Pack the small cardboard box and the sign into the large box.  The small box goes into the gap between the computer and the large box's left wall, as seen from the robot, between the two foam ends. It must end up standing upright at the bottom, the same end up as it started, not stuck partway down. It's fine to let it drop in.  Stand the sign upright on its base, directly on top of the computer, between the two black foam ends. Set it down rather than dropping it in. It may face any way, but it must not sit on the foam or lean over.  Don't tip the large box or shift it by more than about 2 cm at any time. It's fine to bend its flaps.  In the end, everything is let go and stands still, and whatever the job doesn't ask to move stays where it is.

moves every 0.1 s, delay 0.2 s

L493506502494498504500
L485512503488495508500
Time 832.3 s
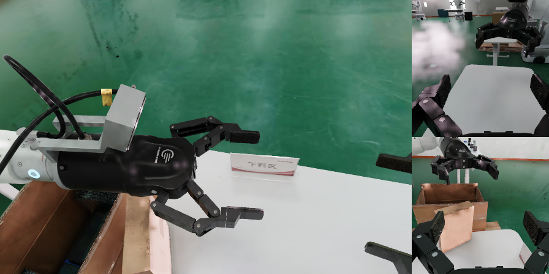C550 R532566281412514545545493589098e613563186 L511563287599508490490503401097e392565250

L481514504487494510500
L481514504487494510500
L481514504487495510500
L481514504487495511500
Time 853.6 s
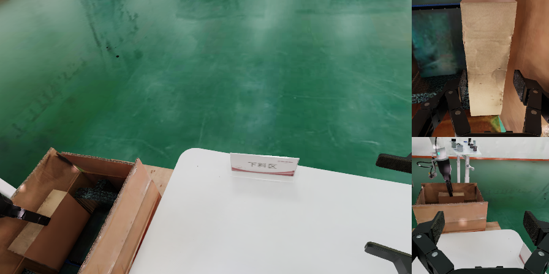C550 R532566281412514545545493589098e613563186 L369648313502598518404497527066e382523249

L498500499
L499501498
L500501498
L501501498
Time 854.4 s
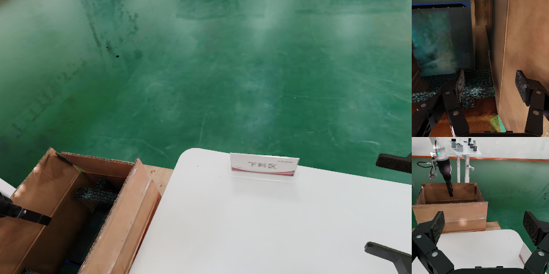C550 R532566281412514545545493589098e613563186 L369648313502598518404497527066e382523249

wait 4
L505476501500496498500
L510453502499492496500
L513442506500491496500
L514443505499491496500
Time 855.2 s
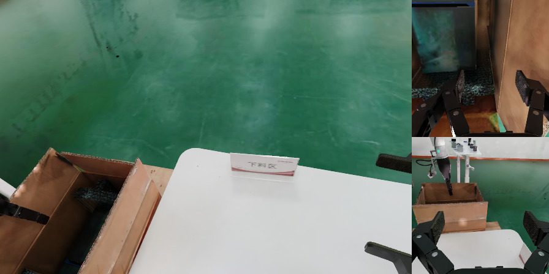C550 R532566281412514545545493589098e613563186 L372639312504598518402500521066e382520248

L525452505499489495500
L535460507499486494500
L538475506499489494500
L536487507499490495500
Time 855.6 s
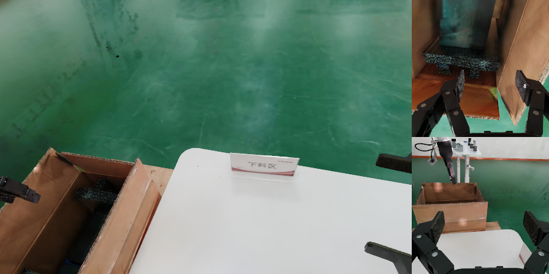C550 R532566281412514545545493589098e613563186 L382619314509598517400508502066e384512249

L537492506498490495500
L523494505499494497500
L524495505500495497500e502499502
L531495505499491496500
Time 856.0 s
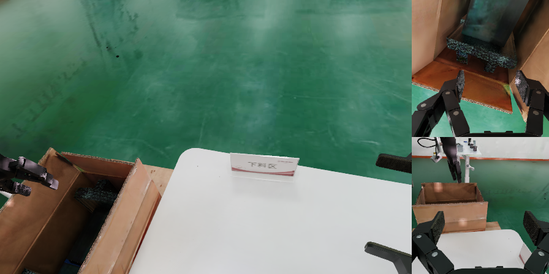C550 R532566281412514545545493589098e613563186 L394615317512598517402514488066e386509250

L536494507499491495500
L525496505500494497500
L527496505500494497500
L531494506500491496500
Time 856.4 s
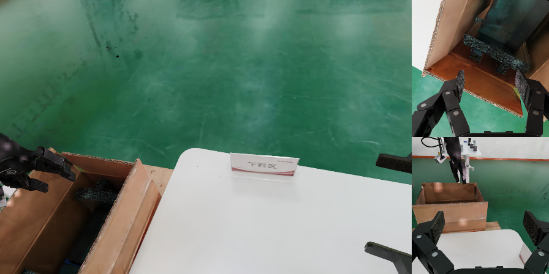C550 R532566281412514545545493589098e613563186 L406614318516597517405520476066e387507251

L536493507499491495500
L525495505499494496500
L526497505500494497500
L533498506499491496500
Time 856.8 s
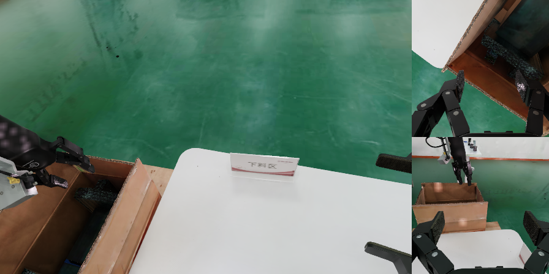C550 R532566281412514545545493589098e613563186 L417611321519596519410525464066e389505252

L537496508499491495500
L525497505500494497500e504501505
L526500505500494497500e503502505
L529504508499492496500
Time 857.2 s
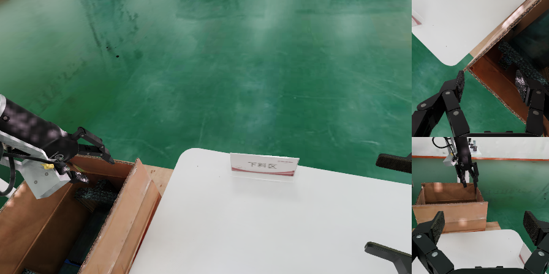C550 R532566281412514545545493589098e613563186 L430610323523595520417530452066e392504255

L535504510499491495500
L525501506500495497500
L524504507500496498500
L529508510499493497500
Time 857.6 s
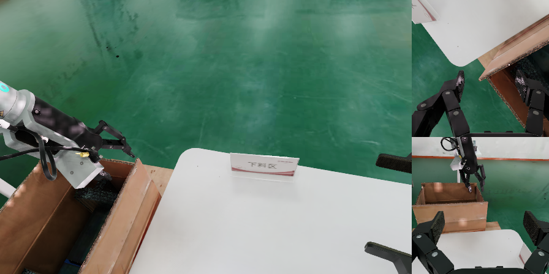C550 R532566281412514545545493589098e613563186 L441611326525594522425534443066e394504258

L535511511499494496500
L524508507499496498500
L523509508499496498500
L529513511499494497500
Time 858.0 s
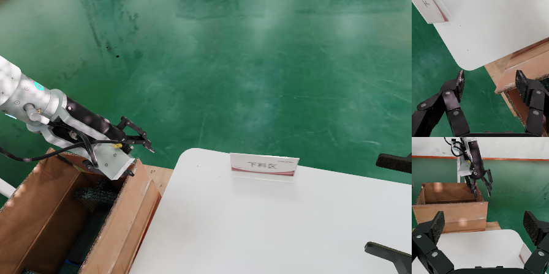C550 R532566281412514545545493589098e613563186 L451614330527593524433536435066e399503262

L533515513499493496500
L524510509500496498500
L523511509500496498505
L527514512500495497505e515510514
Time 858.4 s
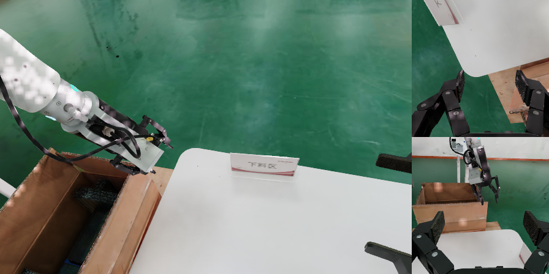C550 R532566281412514545545493589098e613563186 L462619335529592525440538429066e405505267

L530518513499494497500e518513516
L521511510500496498500
L522511510500496498500
L526514513499494497500
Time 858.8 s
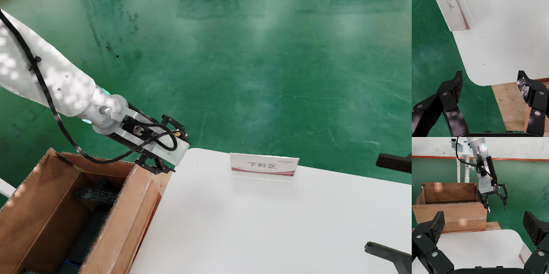C550 R532566281412514545545493589098e613563186 L472624339530591527448539424070e411508272

L532517513499494497500
L524511508500496498500
L524511508500496498500
L526515511499494497500
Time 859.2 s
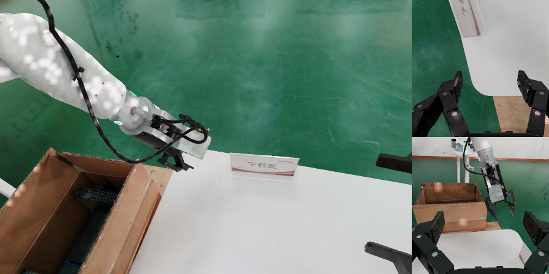C550 R532566281412514545545493589098e613563186 L482629344532590529456541420070e419511277

L531517513499493497500
L523512508499495498500
L524512508499496498500
L527515511499494497500
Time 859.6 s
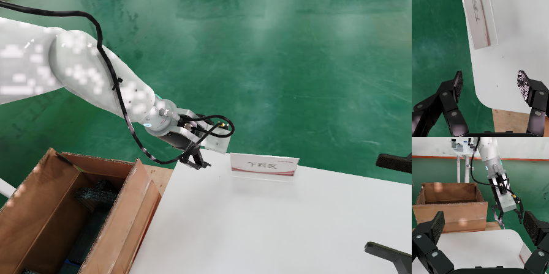C550 R532566281412514545545493589098e613563186 L492634349532589531465542416070e427515281

L533516511499494496500
L525511507499496497500
L520510506500496498505
L519509506500496498505
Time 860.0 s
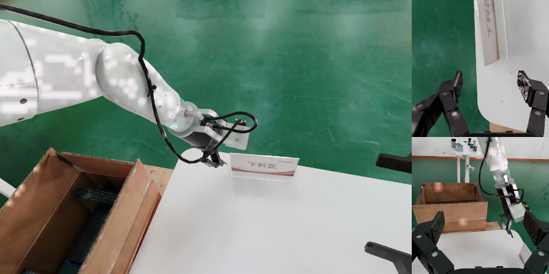C550 R532566281412514545545493589098e613563186 L501639353533589533474542413070e436519284

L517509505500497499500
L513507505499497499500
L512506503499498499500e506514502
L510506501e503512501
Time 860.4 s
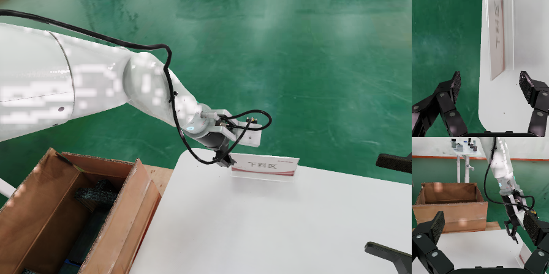C550 R532566281412514545545493589098e613563186 L507642357533588535479542412075e441523285

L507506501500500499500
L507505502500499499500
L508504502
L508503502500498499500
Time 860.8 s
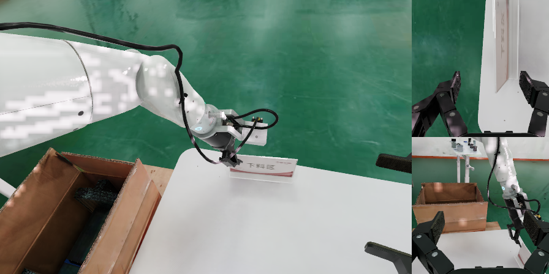C550 R532566281412514545545493589098e613563186 L510644357534588535482542411075e443526285

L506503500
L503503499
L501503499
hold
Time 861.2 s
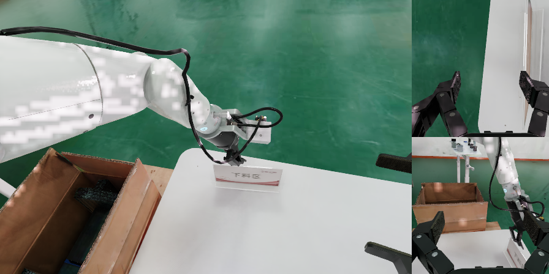C550 R532566281412514545545493589098e613563186 L512644358534587535484542411075e445527285

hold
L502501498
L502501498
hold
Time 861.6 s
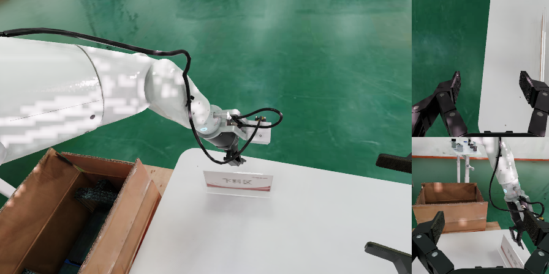C550 R532566281412514545545493589098e613563186 L512644358534587535484542411075e445528285

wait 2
L488504491495500501500
L475507483491499502500
L471507482490497501500
L472507482490497501500
L471508481489497501500
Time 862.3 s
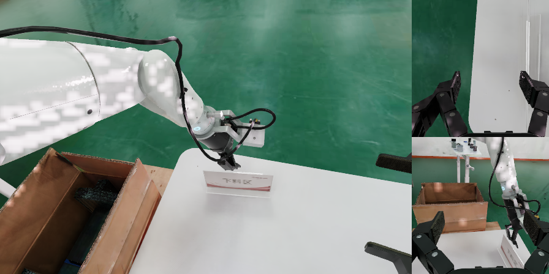C550 R532566281412514545545493589098e613563186 L505646353532591527483534407075e444529285

L473508482490498501500
L483516487494498501491
L493521493497499500491
L496521496498500500493
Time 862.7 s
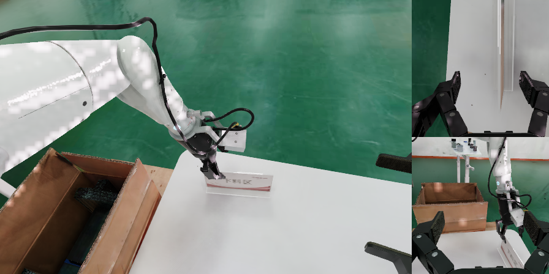C550 R532566281412514545545493589098e613563186 L495650347529594517485522404073e443533285

L498511499
L501510498500499499490
L502510500500500499490
L498512500500500500493e504513499
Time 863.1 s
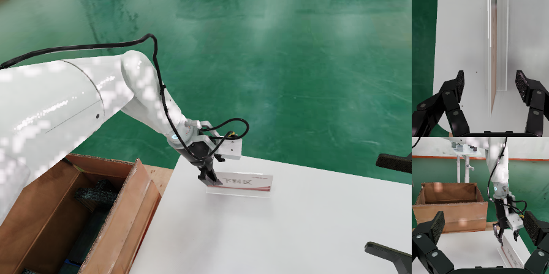C550 R532566281412514545545493589098e613563186 L494656346530594516486521403064e444538285

L501509500
L500508499
L498508501
L499507502
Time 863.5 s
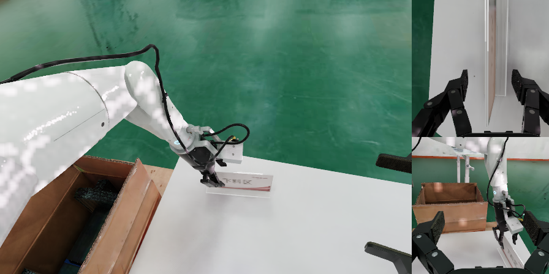C550 R532566281412514545545493589098e613563186 L494660345530594516486520403057e444541284

L500507501
L501504500
hold
hold
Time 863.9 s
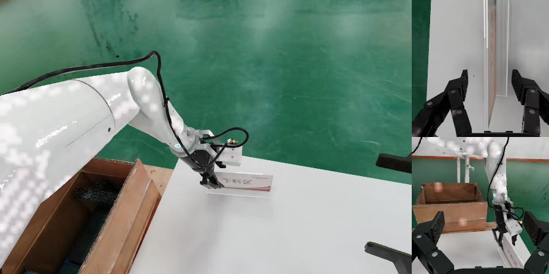C550 R532566281412514545545493589098e613563186 L493663346529594516486521403057e445543284

hold
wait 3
L500500500500500500460
L500500500500500500460
L500500500500500500469
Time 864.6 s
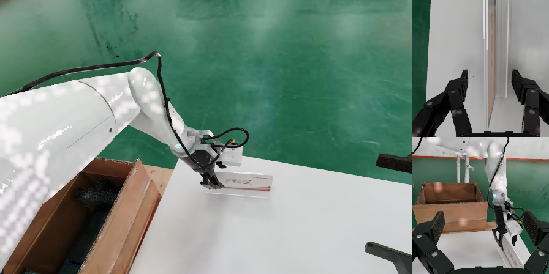C550 R532566281412514545545493589098e613563186 L494663346530594516486521403046e446543284

L500500500500500500488
hold
hold
hold
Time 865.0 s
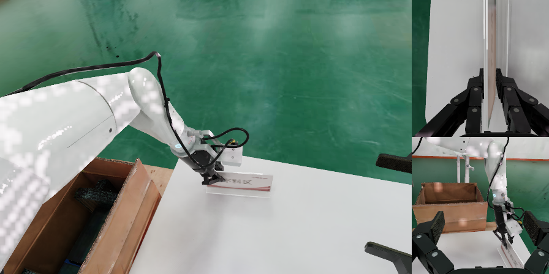C550 R532566281412514545545493589098e613563186 L494663346530594516486521403015e446543284

hold
L500498500500500500494
L500495500500500500494
L499494500500500500488
L497494502500500501491
L496496502
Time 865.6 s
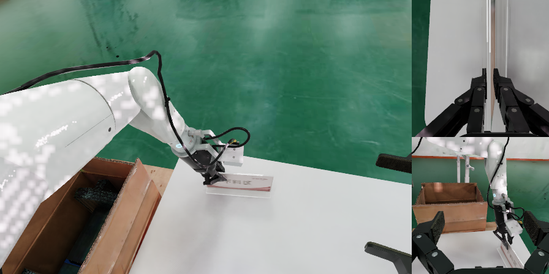C550 R532566281412514545545493589098e613563186 L495662345530594515486520403004e445543284

L498497502
L499499502
L498499502
L498499502
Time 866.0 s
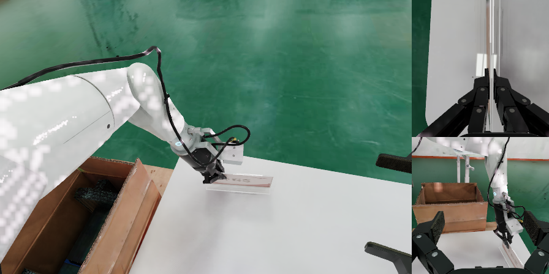C550 R532566281412514545545493589098e613563186 L494661345530594515486520403003e445542284

L498499502
L497499502
L499500501
L499499502
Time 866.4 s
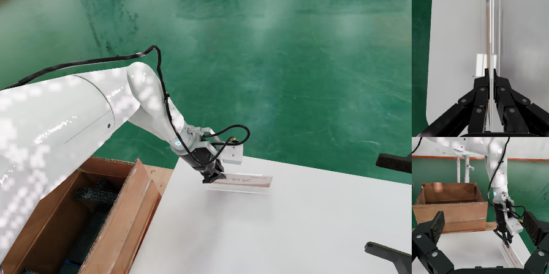C550 R532566281412514545545493589098e613563186 L494661345530594515486520403003e446542284

L497499503
L498499502
hold
L498500501
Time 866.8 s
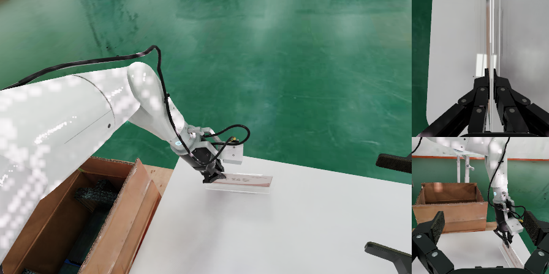C550 R532566281412514545545493589098e613563186 L494661345530594515486520403003e446542284

L498500502
L498499502
L498499502
hold
hold
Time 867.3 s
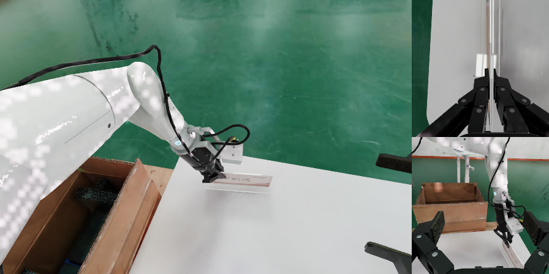C550 R532566281412514545545493589098e613563186 L494661345529594515486520403003e444540284

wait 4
L497481497
L495462493
L485451491500498500498
L474453487498496500498
L468455482497495500498
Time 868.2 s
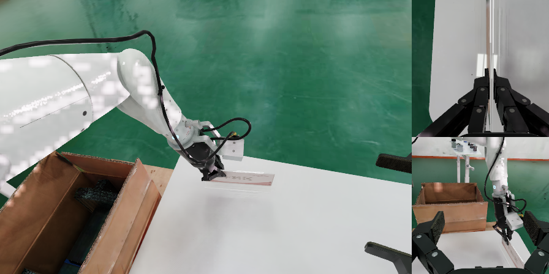C550 R532566281412514545545493589098e613563186 L493649342529594515487519403003e437530284

L467455481496494500498
L467456480496495500498
L466457480496495500498
L465460480495494499498
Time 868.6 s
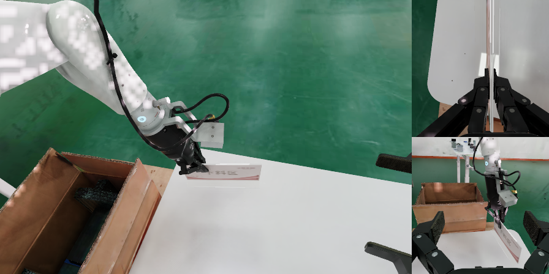C550 R532566281412514545545493589098e613563186 L480631334528595512494514401003e424515280

L463461480495492499498e471484482
L459464481495491500498
L457465484496492500498
L454468485496492501498
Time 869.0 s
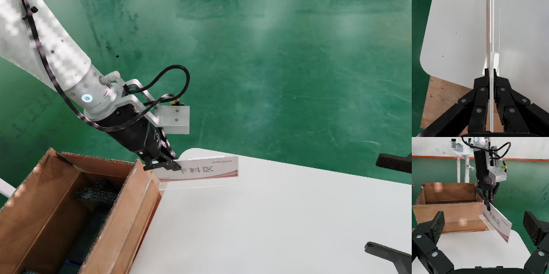C550 R532566281412514545545493589098e613563186 L465615326527596508504507400003e413507273

L453470485495491501498
L460478486496492500498
L466485488497493499498
L467489488497494500498
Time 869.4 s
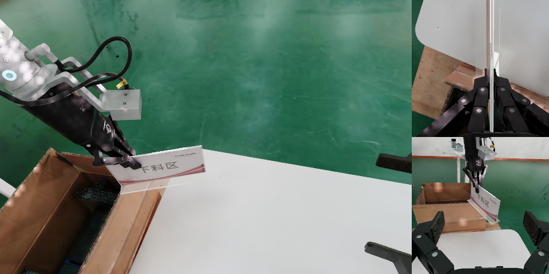C550 R532566281412514545545493589098e613563186 L447603321525597506515502401003e406502267

L478493494498496500498
L477497493499495500498
L470499490500493501498
L463500488500493501498e480496480
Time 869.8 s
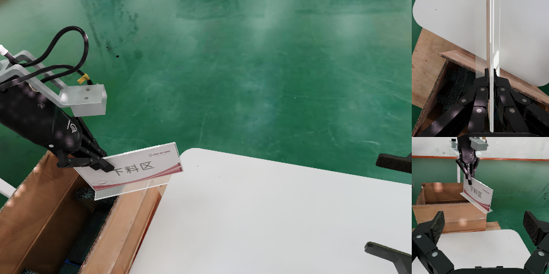C550 R532566281412514545545493589098e613563186 L437600318526597505522499402003e401501263

L477499492500496500498e490494487
L480499494500495499498
L474500493500494500498
L464503489499492500498
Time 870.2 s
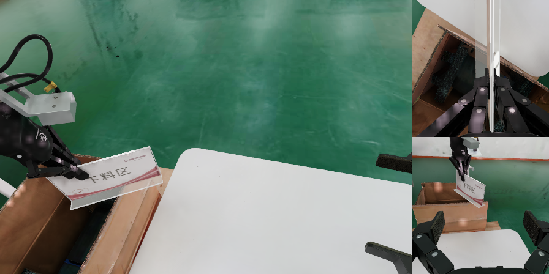C550 R532566281412514545545493589098e613563186 L425599314524597507529500404003e395501257

L476502493499495500498
L477502493500495500498
L472502491500494500498
L463503488499493501498e489502487
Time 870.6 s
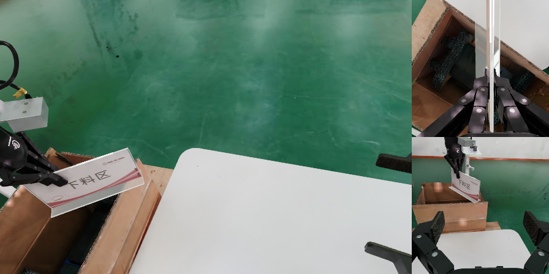C550 R532566281412514545545493589098e613563186 L414600312523597509537500407003e391502253

L477502492499495501498e496498493
L480502493500495500498
L475503493500494499498
L464506489499492500498
